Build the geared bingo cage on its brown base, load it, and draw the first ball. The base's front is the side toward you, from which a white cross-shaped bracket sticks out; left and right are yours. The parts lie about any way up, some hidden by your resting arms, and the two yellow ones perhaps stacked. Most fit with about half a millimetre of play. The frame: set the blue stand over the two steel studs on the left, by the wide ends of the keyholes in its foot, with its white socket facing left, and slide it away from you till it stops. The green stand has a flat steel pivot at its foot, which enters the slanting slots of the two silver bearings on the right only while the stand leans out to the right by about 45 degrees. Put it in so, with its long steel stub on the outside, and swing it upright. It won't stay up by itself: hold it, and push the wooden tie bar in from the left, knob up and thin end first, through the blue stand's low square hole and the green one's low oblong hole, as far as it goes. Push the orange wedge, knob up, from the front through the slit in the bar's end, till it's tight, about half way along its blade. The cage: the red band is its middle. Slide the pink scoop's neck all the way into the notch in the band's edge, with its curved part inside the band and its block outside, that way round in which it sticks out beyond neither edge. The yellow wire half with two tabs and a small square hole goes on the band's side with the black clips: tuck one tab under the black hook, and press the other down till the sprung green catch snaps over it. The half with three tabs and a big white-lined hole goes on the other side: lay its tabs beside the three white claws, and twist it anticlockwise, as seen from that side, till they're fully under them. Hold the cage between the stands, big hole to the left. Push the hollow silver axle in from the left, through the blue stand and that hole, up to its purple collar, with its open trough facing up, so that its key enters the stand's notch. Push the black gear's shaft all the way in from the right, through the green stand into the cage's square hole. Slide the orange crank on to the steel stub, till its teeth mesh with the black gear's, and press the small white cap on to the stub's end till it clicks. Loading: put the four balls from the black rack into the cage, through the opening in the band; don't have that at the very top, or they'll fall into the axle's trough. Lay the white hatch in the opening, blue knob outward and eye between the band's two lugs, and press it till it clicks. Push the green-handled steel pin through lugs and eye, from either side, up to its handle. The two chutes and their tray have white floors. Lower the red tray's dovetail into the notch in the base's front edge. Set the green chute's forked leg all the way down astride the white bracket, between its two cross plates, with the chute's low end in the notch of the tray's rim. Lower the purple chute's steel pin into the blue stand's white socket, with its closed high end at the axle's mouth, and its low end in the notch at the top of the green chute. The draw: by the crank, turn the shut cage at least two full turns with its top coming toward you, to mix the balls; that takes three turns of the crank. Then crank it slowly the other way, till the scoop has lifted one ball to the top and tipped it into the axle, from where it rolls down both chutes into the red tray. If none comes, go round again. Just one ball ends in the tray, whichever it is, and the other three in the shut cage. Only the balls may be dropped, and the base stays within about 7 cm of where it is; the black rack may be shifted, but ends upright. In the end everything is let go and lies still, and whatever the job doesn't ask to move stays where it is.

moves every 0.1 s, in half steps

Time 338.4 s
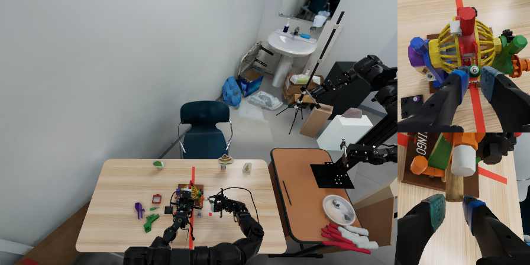C552 R505795357426549546505436577015e550735291 L477772352511563577599504483011e436757274

hold
L501506506
L501512511
L499514512
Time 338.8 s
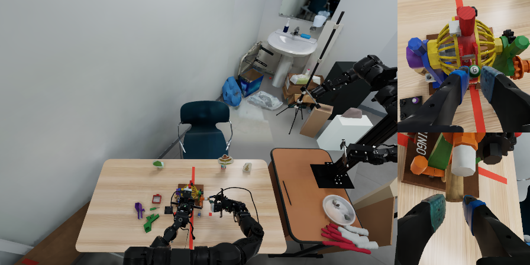C552 R505795357426549546505436577015e550735291 L477773353510563577599504483011e436757274

L497508508
L497506508
L498508510
L499508507
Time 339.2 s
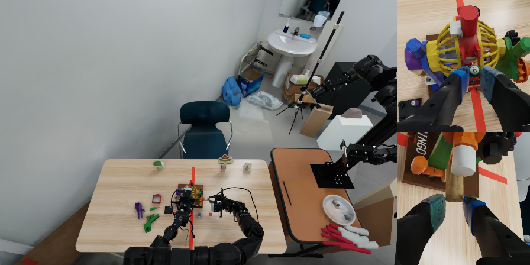C552 R505795357426549546505436577015e550735291 L477775355510563577599504484011e436757275

L498504505
L500504504
L500502504
L500502504
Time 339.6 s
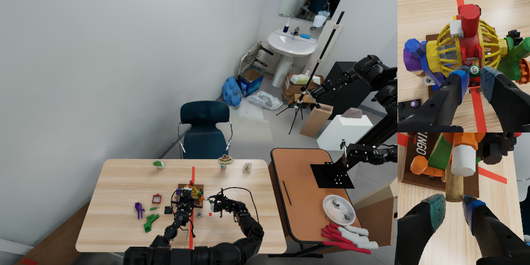C552 R505795357426549546505436577015e550735291 L477776355510563577599504484011e436757275

hold
hold
hold
hold
hold
